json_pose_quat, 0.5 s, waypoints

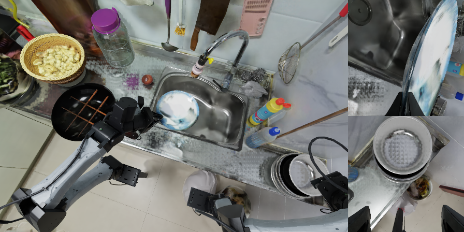R 146 -465 319, 29 -35 -89, -75 -67 2, 68. L 259 93 189, 59 -54 -60, 42 -43 80, 5. Camera 48 -38 819, 35 11 -93, 30 -95 0
{"right": {"position": [0.146, -0.465, 0.319], "rotation": [0.102, 0.889, -0.396, 0.208], "gripper": 0.068}, "left": {"position": [0.259, 0.093, 0.189], "rotation": [0.405, 0.825, 0.348, 0.188], "gripper": 0.005}}

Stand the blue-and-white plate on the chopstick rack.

{"right": {"rotation": [0.102, 0.888, -0.396, 0.209], "gripper": 0.069}, "left": {"position": [0.250, 0.297, 0.219], "rotation": [0.383, 0.787, 0.420, 0.239], "gripper": 0.000}}
